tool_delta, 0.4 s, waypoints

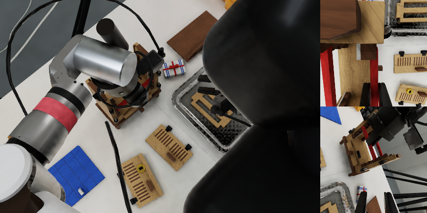R 108 686 309, -89 32 33, -7 -81 58, 22. L -64 716 304, 31 92 25, 69 -3 -73, 10. Camera 884, 0 94 34, 100 0 0

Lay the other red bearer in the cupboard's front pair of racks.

R500500500500500500499 L500496499499500502490
